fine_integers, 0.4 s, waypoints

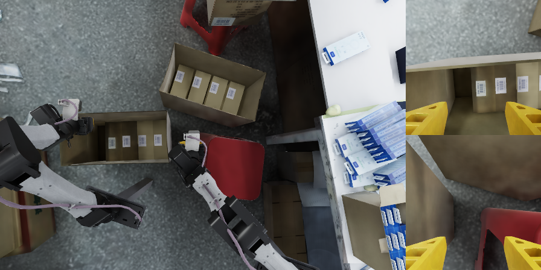R 293 142 -181, 52 22 -83, 35 -94 -3, 48. L 227 583 -153, 32 12 -94, 34 -94 -1, 48. Camera 271 122 848, 7 -1 -100, 34 -94 4
29321,14184,-18102,-28391,-5029,-8638,4834,22722,58316,-15311,-29836,-5126,-5235,4821

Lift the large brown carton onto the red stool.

24873,19979,-17385,-27939,-5130,-8937,4794,17495,64186,-14395,-29475,-5331,-4989,4774
